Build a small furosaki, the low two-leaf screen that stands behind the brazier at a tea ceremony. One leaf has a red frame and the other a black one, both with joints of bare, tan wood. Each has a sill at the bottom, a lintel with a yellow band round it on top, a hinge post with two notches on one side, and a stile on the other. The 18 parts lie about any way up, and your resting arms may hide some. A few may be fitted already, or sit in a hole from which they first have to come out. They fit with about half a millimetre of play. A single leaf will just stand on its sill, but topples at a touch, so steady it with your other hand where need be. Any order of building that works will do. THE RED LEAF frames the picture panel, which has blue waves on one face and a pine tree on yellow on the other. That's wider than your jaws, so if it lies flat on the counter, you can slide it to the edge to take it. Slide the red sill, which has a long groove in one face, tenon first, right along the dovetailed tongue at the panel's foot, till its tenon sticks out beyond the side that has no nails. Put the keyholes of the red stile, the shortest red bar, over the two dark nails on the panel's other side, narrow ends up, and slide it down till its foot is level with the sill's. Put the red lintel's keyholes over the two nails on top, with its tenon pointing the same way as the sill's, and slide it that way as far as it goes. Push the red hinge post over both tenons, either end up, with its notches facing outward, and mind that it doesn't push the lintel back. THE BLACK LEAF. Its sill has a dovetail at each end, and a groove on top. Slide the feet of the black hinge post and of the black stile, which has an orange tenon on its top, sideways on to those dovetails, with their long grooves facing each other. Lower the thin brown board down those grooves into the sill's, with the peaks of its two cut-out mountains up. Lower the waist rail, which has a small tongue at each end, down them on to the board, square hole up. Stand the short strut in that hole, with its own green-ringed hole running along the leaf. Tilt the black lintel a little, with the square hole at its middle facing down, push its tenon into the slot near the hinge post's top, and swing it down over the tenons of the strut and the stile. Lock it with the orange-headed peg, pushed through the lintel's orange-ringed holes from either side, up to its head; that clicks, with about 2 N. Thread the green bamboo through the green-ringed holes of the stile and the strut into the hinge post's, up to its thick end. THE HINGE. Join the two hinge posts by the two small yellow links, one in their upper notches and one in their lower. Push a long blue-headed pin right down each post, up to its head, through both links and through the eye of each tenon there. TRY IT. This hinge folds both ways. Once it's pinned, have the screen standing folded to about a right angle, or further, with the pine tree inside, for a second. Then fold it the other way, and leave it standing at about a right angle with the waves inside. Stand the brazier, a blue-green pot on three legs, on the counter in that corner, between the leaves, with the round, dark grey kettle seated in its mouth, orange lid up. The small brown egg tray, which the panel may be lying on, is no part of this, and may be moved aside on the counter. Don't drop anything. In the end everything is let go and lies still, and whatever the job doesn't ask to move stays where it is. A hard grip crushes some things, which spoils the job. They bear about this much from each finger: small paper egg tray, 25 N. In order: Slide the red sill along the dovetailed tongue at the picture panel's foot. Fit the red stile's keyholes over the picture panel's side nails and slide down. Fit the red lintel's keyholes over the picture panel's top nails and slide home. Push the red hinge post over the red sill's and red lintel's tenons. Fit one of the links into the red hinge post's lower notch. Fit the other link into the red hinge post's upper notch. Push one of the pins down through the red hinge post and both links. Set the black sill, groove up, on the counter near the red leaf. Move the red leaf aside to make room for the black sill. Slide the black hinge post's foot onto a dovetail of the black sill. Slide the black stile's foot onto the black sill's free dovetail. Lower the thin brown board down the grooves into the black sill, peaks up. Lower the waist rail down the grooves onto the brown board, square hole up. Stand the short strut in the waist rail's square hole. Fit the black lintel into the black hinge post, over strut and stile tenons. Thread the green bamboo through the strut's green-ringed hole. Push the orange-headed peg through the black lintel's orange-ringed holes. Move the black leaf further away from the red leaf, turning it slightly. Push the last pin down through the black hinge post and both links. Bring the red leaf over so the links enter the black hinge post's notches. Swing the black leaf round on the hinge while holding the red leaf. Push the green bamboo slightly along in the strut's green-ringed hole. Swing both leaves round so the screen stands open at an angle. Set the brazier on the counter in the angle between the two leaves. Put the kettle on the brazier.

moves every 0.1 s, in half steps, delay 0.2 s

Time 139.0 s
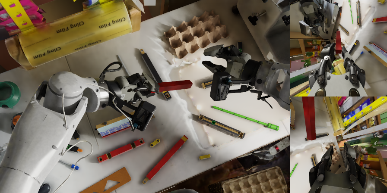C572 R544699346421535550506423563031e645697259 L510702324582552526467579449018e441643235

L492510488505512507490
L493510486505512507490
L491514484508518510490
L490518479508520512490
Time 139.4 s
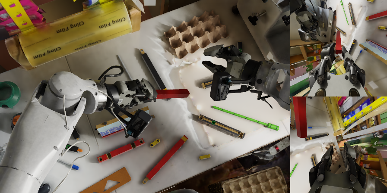C572 R544699346421535550506423563031e645697259 L508705320581556519455579458018e441643235

L490516481510520512490
L488516479510520512490
L488514479510520512490
L490516479508520512490
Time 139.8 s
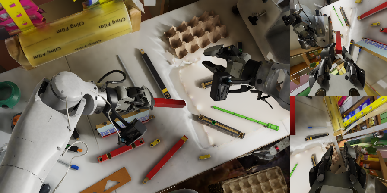C572 R544699346421535550506423563031e645697259 L507708316578562511444577470018e442643235

L490516479508520512490
L488516481510520512490
L492508490505510507490
L493508486505510507490
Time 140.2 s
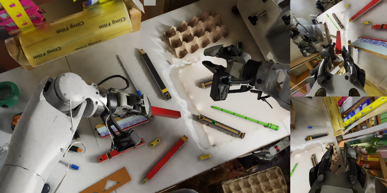C572 R544699346421535550506423563031e645697259 L505712311574568503434573484018e444643235

L490514479508518510490
L489516477508520510490
L493510486505512507490
L490508488505510507490
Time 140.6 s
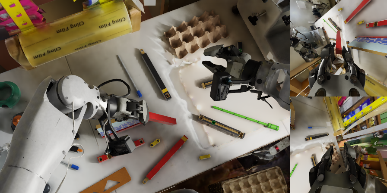C572 R544699346421535550506423563031e645697259 L503714308570572499428570495018e444642235

L487512483507514508490
L484514478506516510490
L484512480504514509490
L479506483503510505490
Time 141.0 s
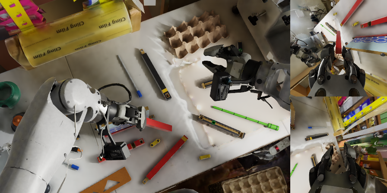C572 R544699346421535550506423563031e645697259 L501716305565576496425566505018e445641234

L475504484503506505490
L472502488503504505490
L474502488503506503490
L476502489
